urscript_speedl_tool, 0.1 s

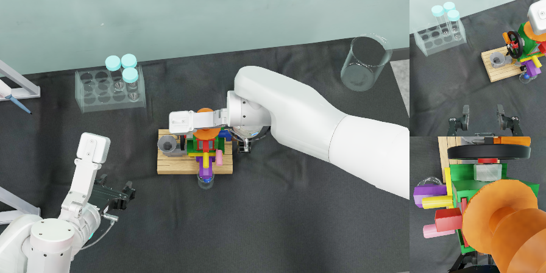R 79 980 480, -1 96 27, -1 -27 96, 13. L -172 910 344, 19 71 68, 96 0 -28, 43. Camera 1083, 0 90 44, 100 0 0

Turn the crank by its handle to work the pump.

speedl(in_tool([0.000, -0.023, -0.012, 0.00, 0.00, 0.00]), a=5) # right
rq_move(255) # right
speedl(in_tool([0.000, 0.000, 0.000, 0.00, 0.00, 0.00]), a=5) # left
rq_move(101) # left
